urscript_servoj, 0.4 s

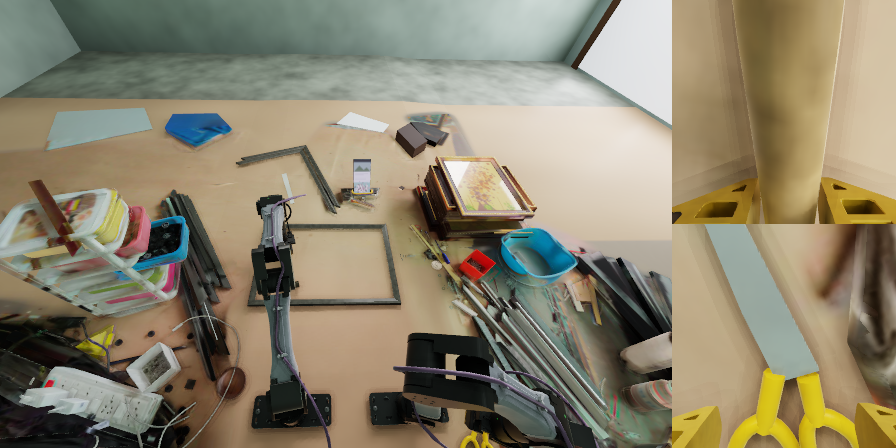R joints -107 73 39 -55 -3 -82, -45 -326 44, 4 -2 -100, -42 -91 0, 55. L joints 9 154 145 -86 0 -6, 480 225 15, -10 -2 -100, 26 -97 -1, 21. Camera -81 62 850, 65 -4 -76, -3 -100 3
servoj([-1.8685, 1.2784, 0.6761, -0.9620, -0.0485, -1.4275]) # right
rq_move(103) # right
servoj([0.1523, 2.6923, 2.5254, -1.5022, 0.0005, -0.1058]) # left
rq_move(198) # left

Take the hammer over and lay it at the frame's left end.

rq_move(102) # right
servoj([0.1506, 2.6808, 2.5049, -1.4942, 0.0009, -0.1049]) # left
rq_move(255) # left
